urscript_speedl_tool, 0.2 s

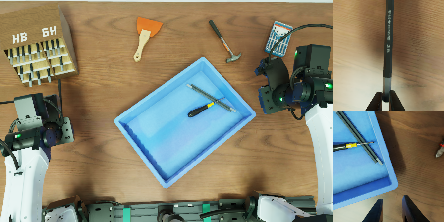R 290 687 274, -12 94 31, 95 1 31, 17. L -273 780 202, -7 93 36, 98 -1 22, 7. Camera 885, 3 95 32, 100 -3 0

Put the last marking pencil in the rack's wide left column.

speedl(in_tool([0.000, 0.000, 0.000, 0.00, 0.00, 0.00]), a=5) # right
rq_move(210) # right
speedl(in_tool([0.029, -0.027, 0.011, -0.01, 0.01, -0.01]), a=5) # left
rq_move(255) # left
